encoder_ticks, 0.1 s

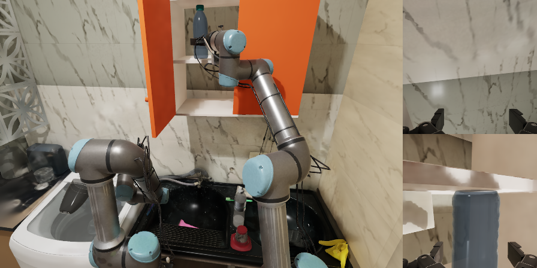R joints 121 -72 27 -136 -92 -1, 515 157 982, 86 50 0, -50 86 -3, 88. L joints 95 -84 143 -268 -81 2, 406 527 507, 84 24 48, -25 97 -5, 88. Camera -545 1 996, 90 14 -41, 15 -99 0
3429,1233,2360,501,1006,2032,88,3134,1087,3680,-1005,1127,2074,88

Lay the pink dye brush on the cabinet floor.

3434,1184,2418,450,1002,2030,87,3134,1087,3680,-1005,1127,2074,88
